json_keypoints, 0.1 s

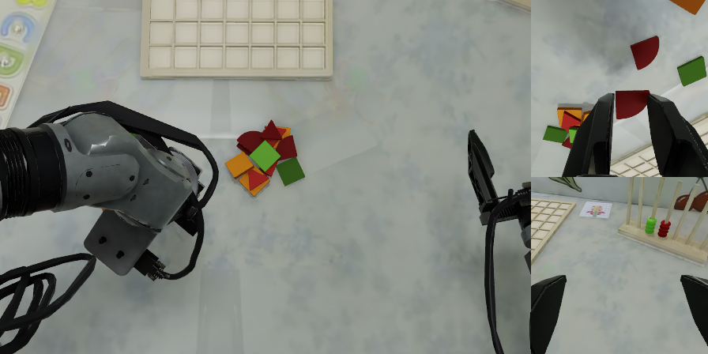R 275 -232 110, 93 19 -32, 20 -98 -1, 82. L 226 104 53, 15 4 -99, 60 79 12, 23. Camera 151 5 686, 13 1 -99, 3 -100 0
{"right": {"points": [162.9, -254.9, 147.8, 264.6, -182.4, 110.4, 284.5, -282.3, 109.4]}, "left": {"points": [207.7, 99.1, 171.7, 238.7, 120.6, 55.8, 213.1, 86.8, 50.6]}}

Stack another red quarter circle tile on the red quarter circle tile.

{"right": {"points": [162.9, -254.8, 147.7, 264.6, -182.5, 110.3, 284.4, -282.3, 109.3]}, "left": {"points": [206.3, 113.4, 168.7, 226.6, 130.1, 50.5, 210.2, 103.0, 48.1]}}
